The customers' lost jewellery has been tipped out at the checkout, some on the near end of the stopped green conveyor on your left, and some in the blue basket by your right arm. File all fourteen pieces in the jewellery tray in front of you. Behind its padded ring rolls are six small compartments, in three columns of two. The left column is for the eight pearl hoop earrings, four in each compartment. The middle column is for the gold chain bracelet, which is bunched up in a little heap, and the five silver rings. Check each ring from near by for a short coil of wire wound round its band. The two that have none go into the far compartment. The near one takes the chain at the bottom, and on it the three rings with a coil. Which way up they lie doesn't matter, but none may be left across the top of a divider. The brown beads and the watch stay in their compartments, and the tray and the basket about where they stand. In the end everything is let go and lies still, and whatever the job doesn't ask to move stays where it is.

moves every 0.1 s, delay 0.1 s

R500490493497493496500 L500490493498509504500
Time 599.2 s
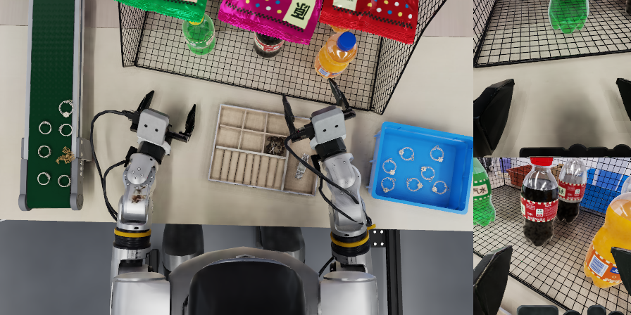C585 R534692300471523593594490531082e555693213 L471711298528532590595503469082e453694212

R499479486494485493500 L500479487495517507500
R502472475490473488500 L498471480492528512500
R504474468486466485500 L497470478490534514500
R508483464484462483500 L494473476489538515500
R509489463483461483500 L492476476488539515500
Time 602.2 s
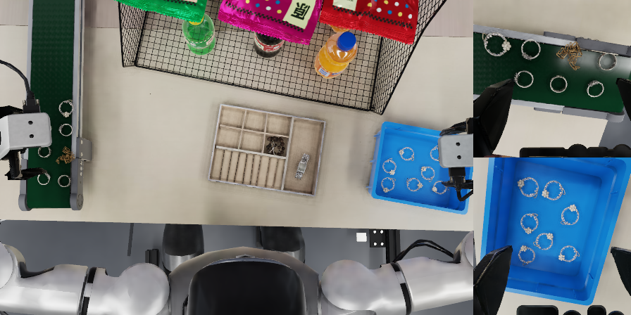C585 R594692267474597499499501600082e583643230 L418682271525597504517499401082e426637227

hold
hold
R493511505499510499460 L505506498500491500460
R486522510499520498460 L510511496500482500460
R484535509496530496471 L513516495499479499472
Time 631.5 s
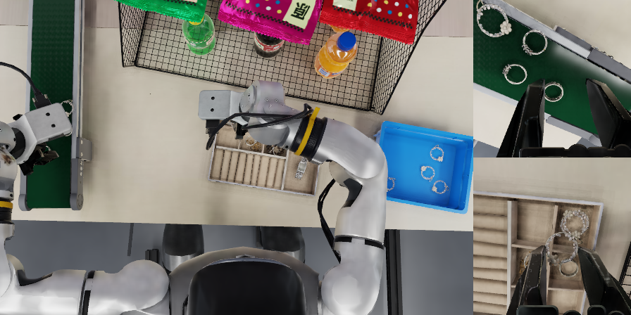C585 R502707286480598498507504600026e545656262 L418689271513599508549501413032e425638224

R497506510503501500490 L484504496
R497499507503499500490 L491502496
R498494506503499500490 L495501496
R497494505503499501490 L495501496
R497493505503499501490 L496501496
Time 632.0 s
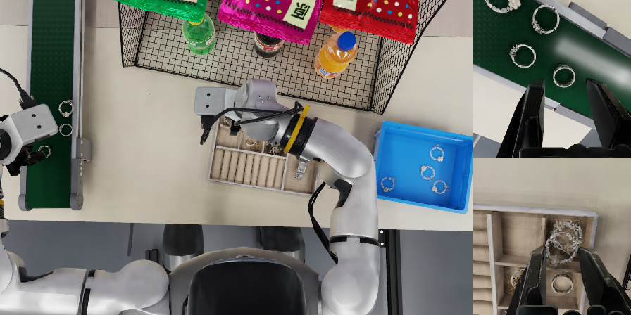C585 R501711288481598499510503599026e542658262 L414690271513599508549501413032e425639225

R497493504503499501490 L496501496
R497493503 L497500497
R498496502 L498500498
R500498502
hold
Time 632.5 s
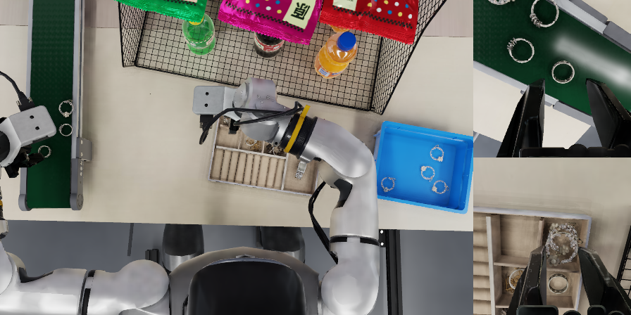C585 R500710289480598501509501600026e542658262 L413691270512599507550500413032e425639225

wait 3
R500502500 L500509500
R500505500 L500518500
R500505500 L500520501
R500504499 L502517502
R500502499499500500514 L501510502
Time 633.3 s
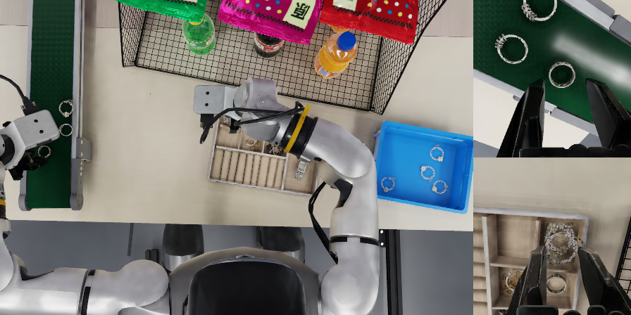C585 R500710290480598502509500600026e542658262 L412696269512599506550499413032e424640225

R500502499499500500512 L502505502
R500502499499500500507 L502502502500500499481
R500502498 L502501501500500499481
R500502498 L502501501500500499490
R500502499 L502501501500501499493
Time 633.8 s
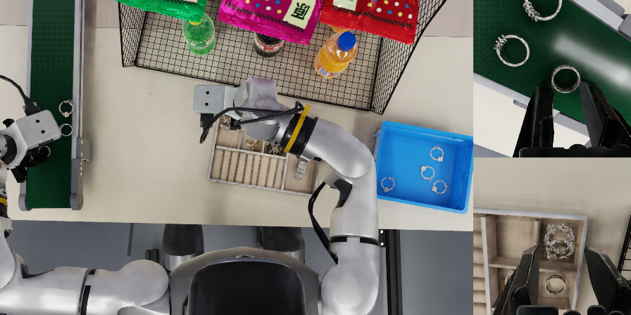C585 R500710290479598501509501600037e542658262 L412697270512599507550500414021e424641226

L502501501500501500493
L502501501500500500493
L502501500
hold
R502487499 L505489501
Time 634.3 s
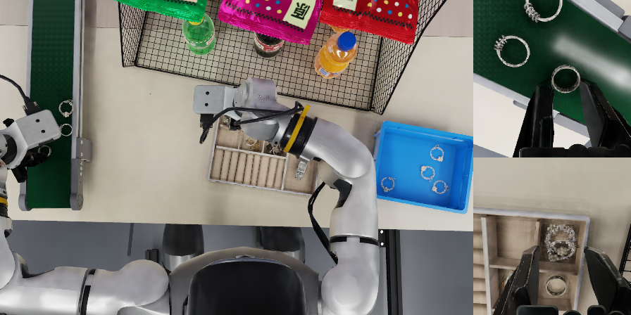C585 R500710290479598501509501600037e543658262 L412697270512599507551500414021e424640226

R505473498 L510477501500501499490
R527467489500502499500 L529474505500504500490
R546469479499504499500 L544477508501507502490
R562478470498506498500 L562488510501511502490
R564485465498505498500 L567494511501513502490
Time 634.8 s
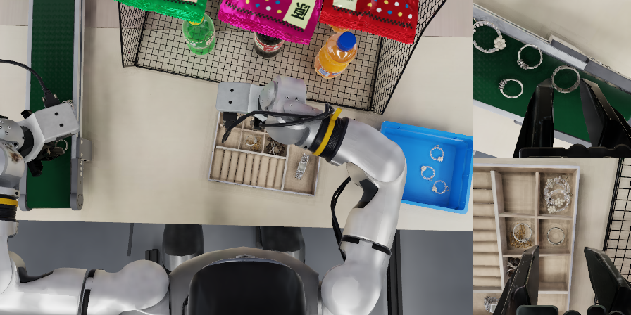C585 R514700287483598503515500599037e554652259 L425691272514599506544499410021e425639227

R567488465498506498500 L571501513501516502490
R566488466499507498500 L569504513502516502490
R565489468499507498500 L567507513502517502490
R566489469499507498500 L566509513502517503490
R568491475499507498500 L566511514502517503490
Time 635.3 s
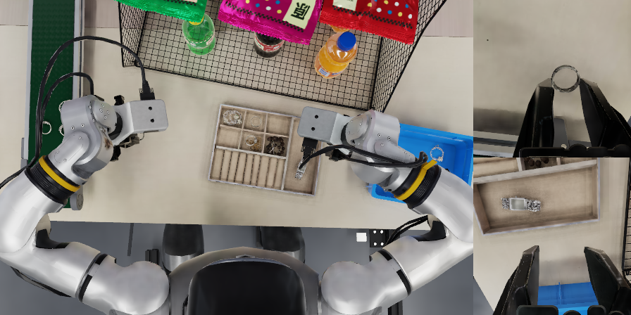C585 R549696273490599502531501595037e578645240 L459693278516599500517497401021e431645242

R569493480500506499500 L565512514503516503490
R571496486500505499500 L563512516503514502490
R574497489501505499500 L562512518503512502490
R572505489500503500500 L558512518504510501490
R572510489 L554512519504508501490e553501516
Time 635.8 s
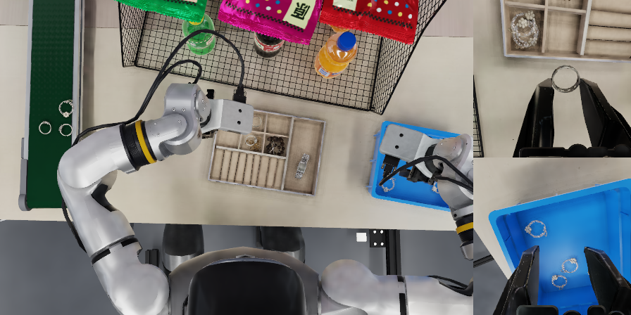C585 R582694264493600502541501591037e583635220 L492700282515599494489496401021e452652260

R552524492 L543513518504504501490e546501509
R533535494 L536515514502502501490
R516533495 L520517511
R511526496501503498500 L510516510503499500490
R508514497501503498500 L502509508503499500490
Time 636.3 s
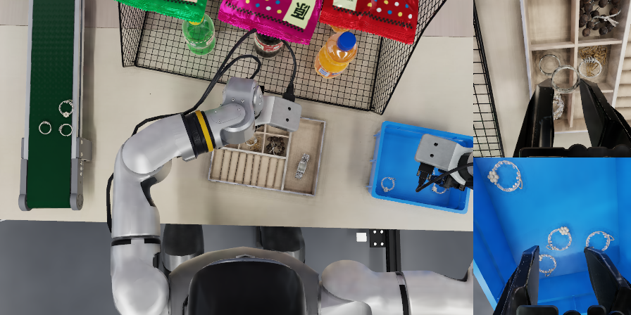C585 R597705262492600501540502592037e584640222 L510707285514599494481497402021e470655264

R506506497 L501502506503500501490
R506500497 L501497505503501501490
R505500496 L501496505503501500490
R505500496 L501496505503501500490
R505500496 L501496505503500500490
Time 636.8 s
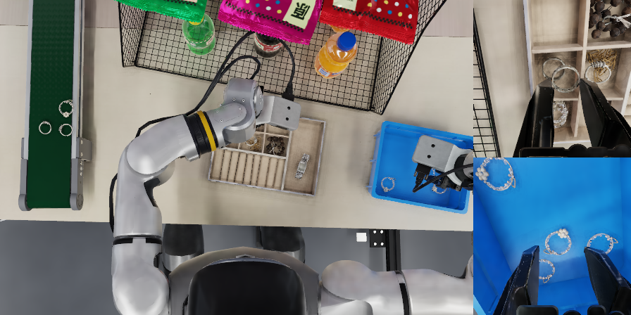C585 R597709262493600503541500591037e584641223 L510710286514599494483497402021e471657263

R505499497 L501496505
R504499498 L501497503
R502499499 L501498502
hold
hold
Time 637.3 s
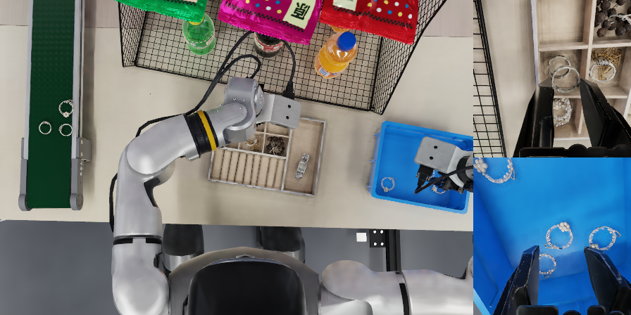C585 R599709262494600503542500591037e584641223 L510710287514599497483499401021e471656264

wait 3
R500510500 L500503500
R500519500 L500506501
R500521500 L500506501
R501517500 L499505499
R501509500 L498503498499501500518
R501505500 L498503498499501501518
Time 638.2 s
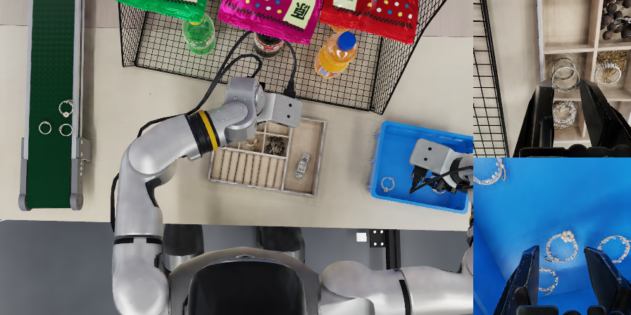C585 R599715261493600503543500590037e585644224 L510710288514599498483500401023e472657263

R500502500499499500481 L498503498499500501511
R500501500499499500481 L498503498
R499501500499499500491 L499503498
R499501500499499500492 L499502499
R499501500500499500492
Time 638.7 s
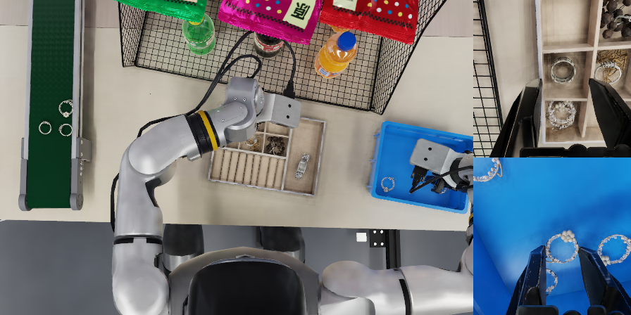C585 R599716261494600502543501590026e585645224 L510711288514599497483500401037e471657263

R499501500500499500492
hold
R499488500 L498489500
R499475500 L497478499
R496453502 L483470499501499501500
R492438503 L471468498500497501500
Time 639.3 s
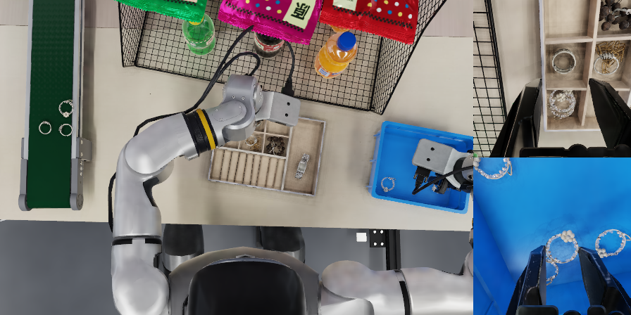C585 R599713261494600501541501591026e585643223 L509708289513599498483500401037e471655264

R465449507501498501490 L457471496500496502500
R441468510500495502490 L452475494500496502500
R424486512499492502490 L446479494500494502500
R422493513500491500490 L444482495500492502500
R423497514500490499490 L443484495501487501500
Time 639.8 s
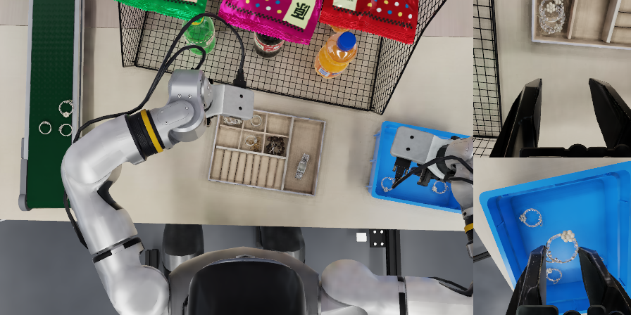C585 R579694265492600501535502594026e583636221 L484696288507600501494501400037e451646260

R426498515501490498490 L443486495501483500500
R431500519502490498490 L446487495502476496500e465486470
R434502522502491497490 L449486497503471493500e470488468
R436506524501491497490 L451487498503468490500
R438508526500492497490 L451488500504467490500
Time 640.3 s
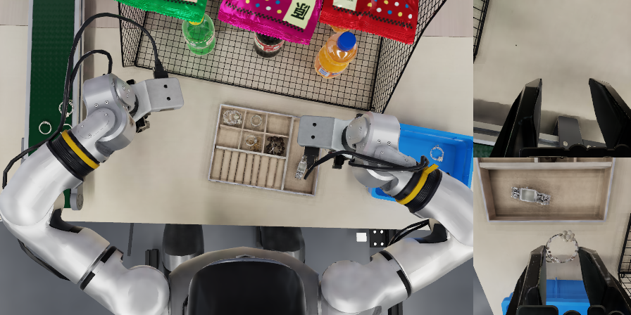C585 R542695273491600500514502599026e576647243 L457690285508600505530503405037e435640247

R439508528501494497490 L450488505505467490500
R438507529501494497490 L449489508505469490500
R441507529502496498490 L451492511504474492500
R444507530502497499490 L452494512504479493500
R457514526e452501508 L459499512503486495500
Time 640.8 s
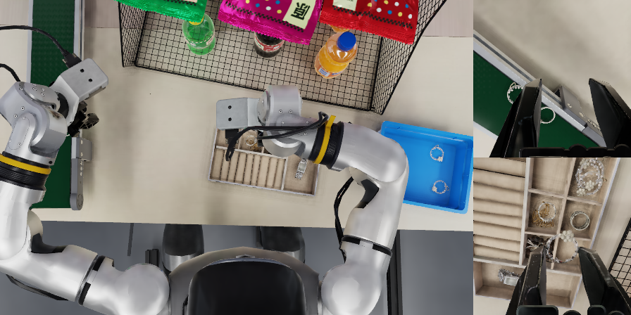C585 R514699282493600497501503600026e552652261 L436687286514598515567502426037e429640238

R469520522e461505502 L463503511502491497500
R484522512 L473508508501495499500
R493519507 L481511504
R499510505 L489508500
R497501503 L494503500
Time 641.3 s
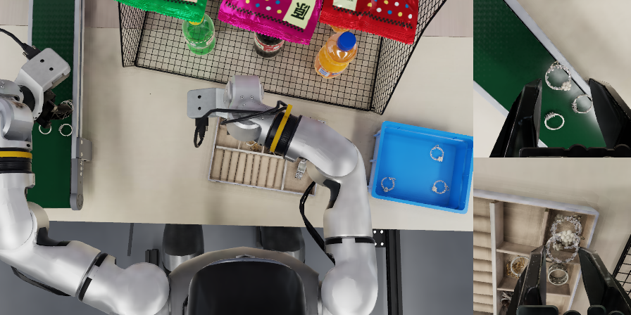C585 R501710288494600497501503600026e537656263 L423690291517597519576500435037e430642241

R497496503 L497500499
R496496502 L498500499
R497496502
R497496502
R498496502
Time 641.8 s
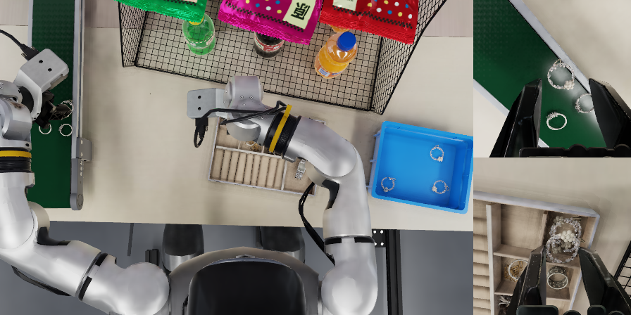C585 R501710288494600497501503600026e536656262 L423691291517597519576500435037e430643241

R498497502
R499499501
hold
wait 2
R500503500 L500509501500495500500
R500506500 L499519501500490500500
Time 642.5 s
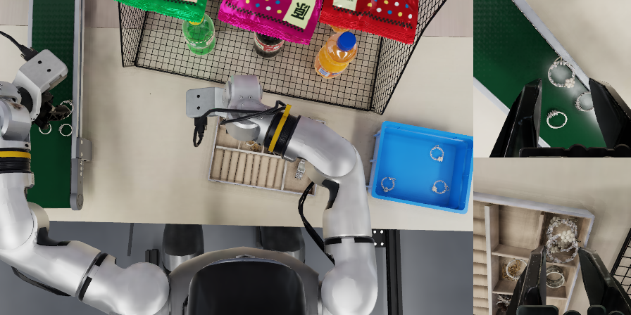C585 R501709289494600499500501600026e536656263 L422691290517597519577500436037e430643241

R500505500 L500520502501492500500
R501503500 L503516503
R501501500500500500514 L503508503
R501501500500500500512 L503503503
R501501500500501500507 L503501502500501500481
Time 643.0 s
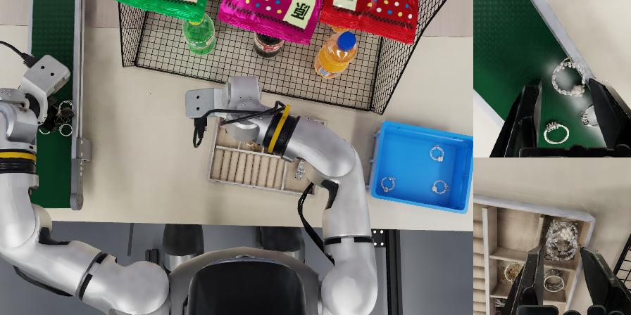C585 R500710289493600499500501600034e536656262 L421698290514597521583500444037e429645240

L503501501500501500481
L503501501500501500490
L502501501500501500493
L502501501499501500493
L502501500499501500493
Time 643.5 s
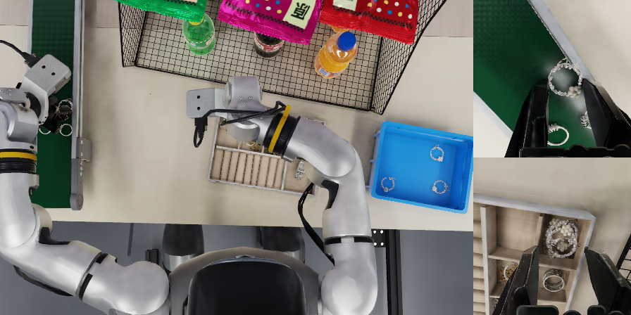C585 R501711289493600499500501600037e536657262 L422698290514597521582501443026e429645240

hold
L498501499
L498501499
L498501499
L498501499
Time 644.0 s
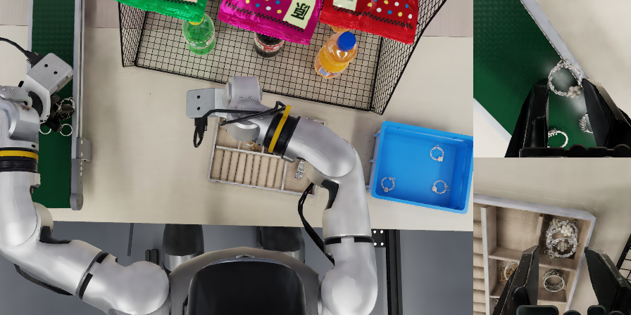C585 R501711289493600499500501600037e536657262 L422698291515597521582500442026e429646241

L498501499
hold
hold
R506488498 L502490499500501500490
R511476496 L505480498
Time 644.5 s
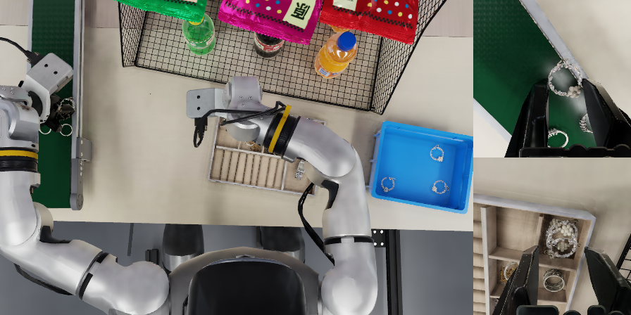C585 R501710289493600499501501600037e538656262 L422698291514597521582500442026e429645241

R533473487 L522476497501508500490
R551477477498500500500 L538478496502515499490
R566484470499502500500 L552487493501524499490
R565488466498501501500 L561491493502529498490
R565490466499501502500 L565497493502533498490
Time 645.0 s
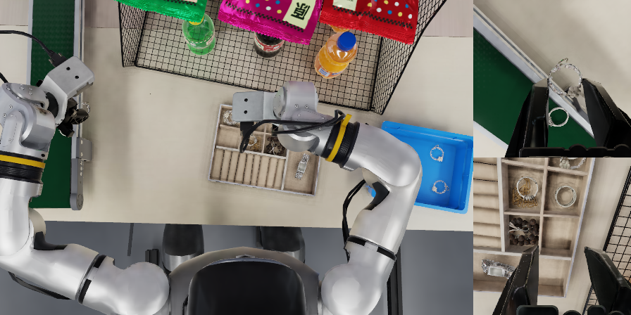C585 R525701284495600501507500600037e559650257 L434692288517597515569499428026e429642239

R565489469499500502500 L565500493503535498490
R565490470500500502500 L563504493503537498490
R565491472500500502500 L561506493503538498490
R565493472500500503500 L559507493503538498490
R566495475501500503500 L559507493503537498490
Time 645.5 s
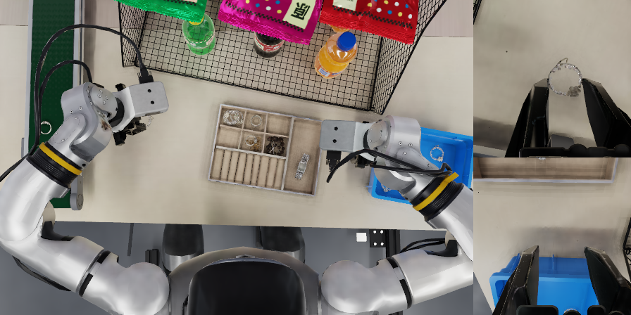C585 R560697270497600499515501599037e582642233 L461696284524597504523498403026e432644244

R568496477501500503500 L559508493503534499490
R570499476501501503500 L558509492502532499490
R571504475500501503500 L552510493502526499490
R571507475 L546510495502520499490
R556519480 L537512498503513499490e524515514
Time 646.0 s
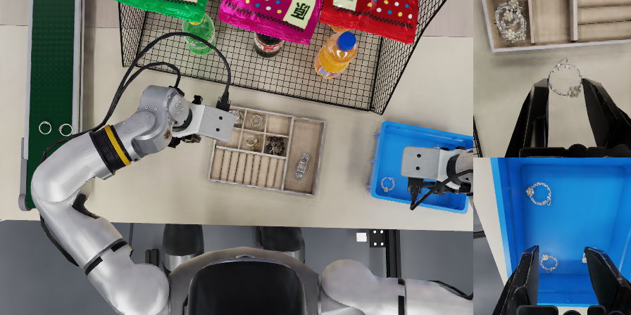C585 R591697259494600500516501599037e583634218 L486703280524597491475497403026e442650255

R542529483 L531512500503508499490e521516510
R524529488 L519512502503503498490
R515524492 L512510504503501498490
R509513494 L507504505503501498490
R507506494 L506499504502502498490
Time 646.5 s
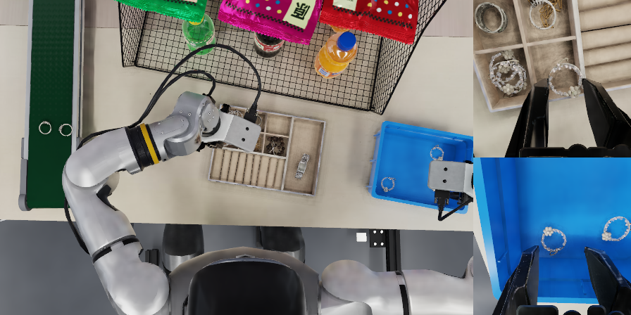C585 R603707256492600501515500599037e584641222 L495710278523597489467497406026e450656259

R507501493 L504496502
R506501493 L505495502
R506501493 L505495501
R506501493 L505495501
R504500495 L504496501
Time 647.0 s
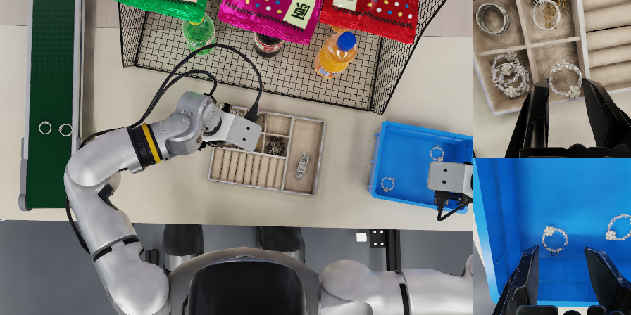C585 R604709256493600501516500599037e584641222 L495711279523597490467498406026e450656259

R503500497 L504496501
R501500498 L503497501
R501500499 L502498500
hold
hold
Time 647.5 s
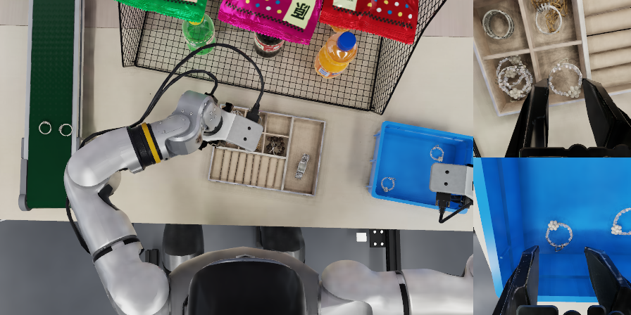C585 R605709255494600500517501599037e585642222 L496710279524597491465500406026e450656259

hold
hold
R499509500 L501501501
R499518500 L501502501
R499521500 L501502501
R501517500 L500503501
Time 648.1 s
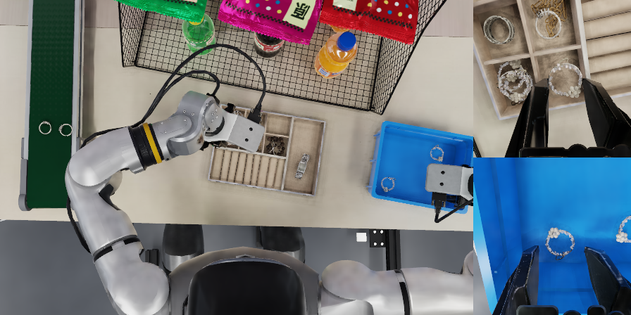C585 R604713255492600501517501599037e585643223 L497710279525596491465500406026e451656259

R502509500 L500502501
R502504499 L499502501
R502501499500500499481 L498502500500499501514
R501501499500500500481 L498501500500499501507
R501501499499500500490
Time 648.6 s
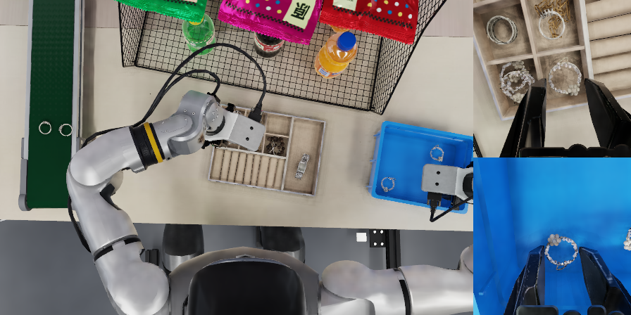C585 R604716255493600501517500598027e585645224 L497710280525597491466500406033e451657259

R501501499499499500492
R500501500499499500492
R499501500500499500492
hold
R499488500 L497492500
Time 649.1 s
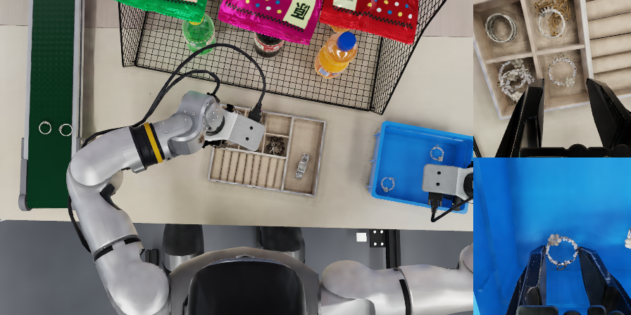C585 R605716255493600501517500599026e585645224 L497710279524597491466500406033e451656259

R499475500 L494484500
R489456503 L485479501501498502500
R477445508 L477477500501496504500
R451458513501497501490 L466478500501494507500
R432476517500494502490 L460480499501493508500
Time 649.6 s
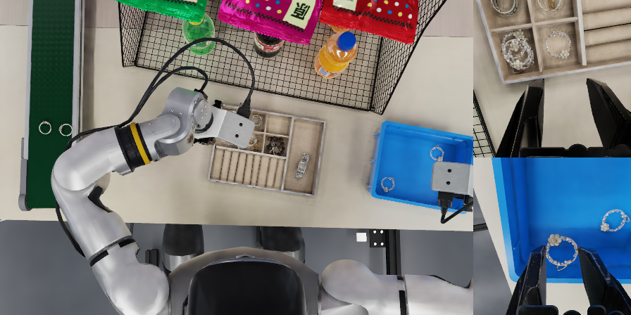C585 R603702255495600501517500599026e584636219 L491704281521598494468501405033e447652258

R421491519499490502490 L454483499502492510500
R422496519500488500490 L450486499502491513500
R422498519500487499490 L447488500502491512500
R423499519501486498490 L446489501502491511500
R426500519502486498490 L446489501502493508500
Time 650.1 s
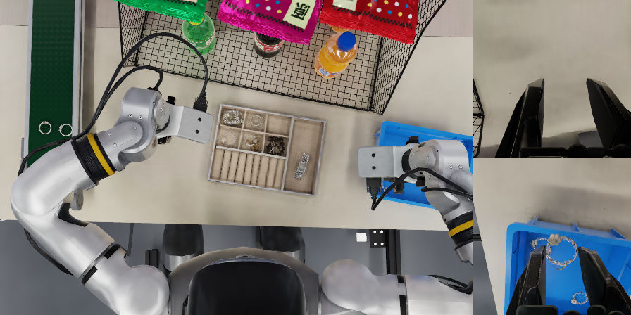C585 R566697263492600498500502600026e582636222 L468695280504600499483500401033e437643250

R428500519502486498490 L448489501501495505500
R430502519502487498490e472532564 L448489501500497502500
R431504519502488498490e459524562 L447490502500498500500
R433505520503491498490 L449493501
R433505522503492498490 L452495501499499498500
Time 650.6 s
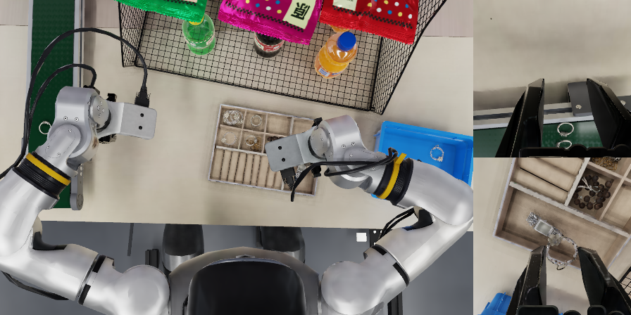C585 R531699270492600495474503597026e571650249 L444690280499600501490501401033e429639239

R437507520502494498490 L457498501
R440506521502496499490 L461499501
R451509519 L467501500
R459512518 L470503499
R475514514503500501490e474502503 L476505498e501498501
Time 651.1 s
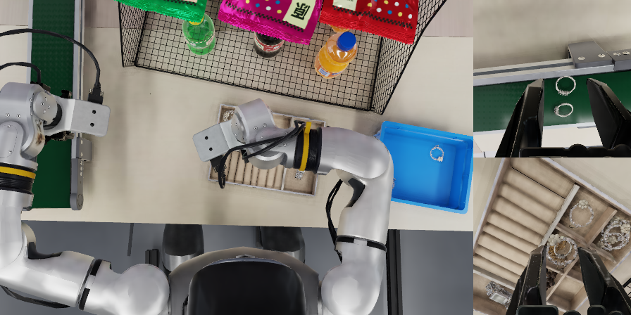C585 R503705276495600494466504594026e546654262 L428689281500600501489501401033e427638235

R486514510503499501490e485502501 L481506498e501498502
R493507504 L490506497
R493501501 L494506497
R494496501 L498503498
R494495500 L498502499
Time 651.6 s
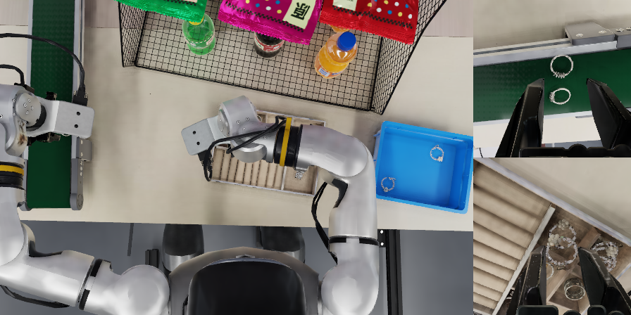C585 R499710279495600496467502594026e540656263 L422690281499600500489500401033e428638235

R494495500 L499502499
R494495500 L499502499
R495496501 L499502499
R496497501 L499502499
R498498500
